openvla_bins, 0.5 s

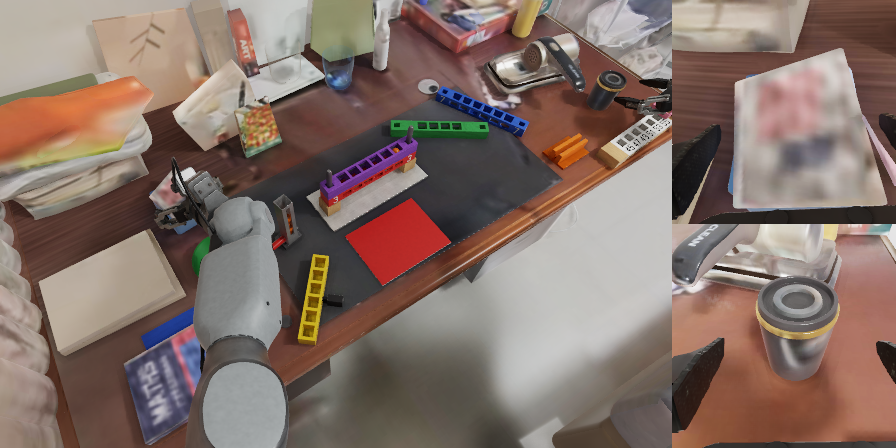R 703 -324 1050, -53 -40 75, 80 -52 30, 99. L -336 -57 924, -62 -19 77, 69 -59 42, 100. Camera 814, -1 -52 -86

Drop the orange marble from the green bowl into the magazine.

128 128 128 128 128 128 254 136 131 119 128 128 128 253
